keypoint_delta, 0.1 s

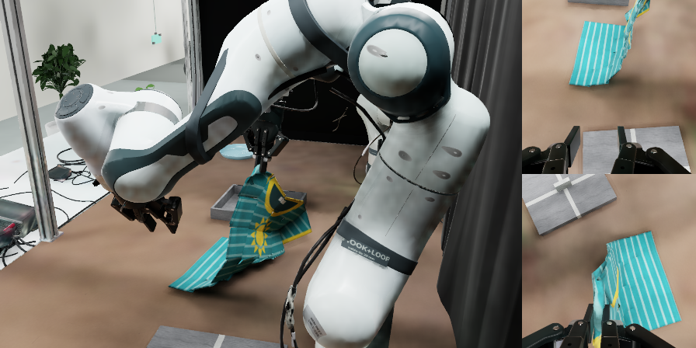R -1 433 1165, -15 97 -19, -77 1 64, 12. L -197 458 893, 22 84 49, 95 -8 -29, 43. Camera 758, 0 36 93, 100 0 0

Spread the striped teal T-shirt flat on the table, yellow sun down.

R514521483491501510508501496 L500500500504500499496501502
